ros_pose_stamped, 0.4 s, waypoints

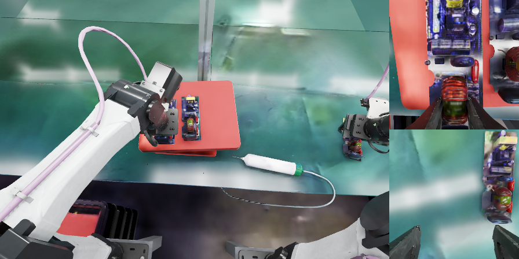R 382 -481 139, 35 -11 -93, -22 -97 3, 63. L 344 107 185, 31 2 -95, 4 -100 0, 22. Camera 91 0 696, 44 2 -90, 5 -100 0
right_pose: {position: {x: 0.3816, y: -0.4806, z: 0.1388}, orientation: {x: 0.976, y: -0.108, z: 0.185, w: 0.035}}
right_gripper: {position: 0.0634}
left_pose: {position: {x: 0.3442, y: 0.1069, z: 0.1846}, orientation: {x: -0.988, y: -0.019, z: -0.155, w: 0.005}}
left_gripper: {position: 0.0221}

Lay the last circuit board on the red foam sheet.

right_pose: {position: {x: 0.3843, y: -0.5331, z: 0.1190}, orientation: {x: 0.974, y: -0.105, z: 0.199, w: 0.019}}
right_gripper: {position: 0.0643}
left_pose: {position: {x: 0.3621, y: 0.0968, z: 0.1965}, orientation: {x: -0.978, y: -0.045, z: -0.201, w: 0.015}}
left_gripper: {position: 0.0072}
